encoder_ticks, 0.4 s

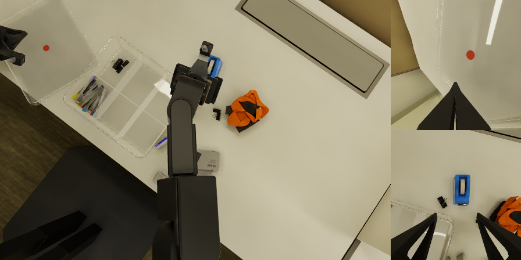R joints -59 18 71 -61 -64 -22 55, 620 -103 99, 42 15 -89, 30 -95 -2, 76. L joints 7 -53 -21 92 -26 -35 -17, 431 412 53, 70 1 -71, -71 0 -70, 0. Camera 432 -232 832, 10 7 -99, 60 -80 0
1378,2253,2851,1359,1314,1801,2675,76,2123,1445,1808,3093,1756,1654,1853,0

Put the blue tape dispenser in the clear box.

1365,2235,2850,1428,1316,1836,2653,77,2123,1445,1808,3093,1756,1654,1853,0
